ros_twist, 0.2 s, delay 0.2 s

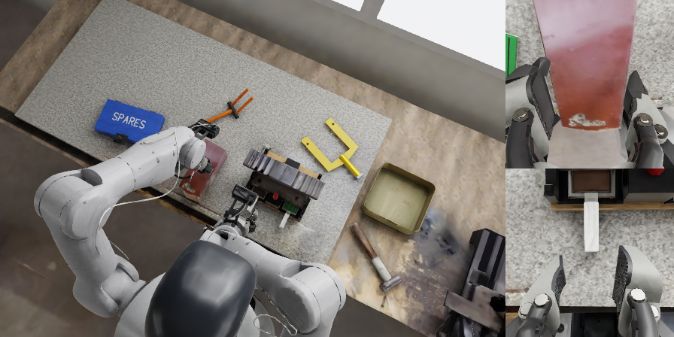R 347 44 65, 64 0 -77, 0 -100 0, 42. L 409 236 95, 13 0 -99, -1 -100 0, 57. Camera 156 -79 1262, 26 14 -96, 46 -89 0

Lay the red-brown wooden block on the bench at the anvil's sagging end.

right_twist: {linear: {x: 0.000, y: 0.000, z: 0.000}, angular: {x: 0.00, y: 0.00, z: 0.00}}
right_gripper: {position: 0.042}
left_twist: {linear: {x: 0.005, y: -0.003, z: -0.097}, angular: {x: 0.00, y: -0.01, z: 0.04}}
left_gripper: {position: 0.112}
